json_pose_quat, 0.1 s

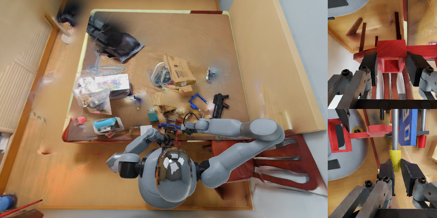R 282 -129 285, 4 25 -97, 99 -14 1, 14. L 181 -51 206, -9 -61 -78, 99 -14 0, 37. Camera 68 44 1454, 32 2 -95, 8 -100 1
{"right": {"position": [0.282, -0.129, 0.285], "rotation": [0.081, -0.747, -0.652, -0.100], "gripper": 0.014}, "left": {"position": [0.181, -0.051, 0.206], "rotation": [0.215, 0.714, 0.619, -0.248], "gripper": 0.037}}

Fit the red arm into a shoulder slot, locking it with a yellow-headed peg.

{"right": {"gripper": 0.000}, "left": {"position": [0.182, -0.050, 0.207], "rotation": [0.213, 0.716, 0.616, -0.250], "gripper": 0.000}}
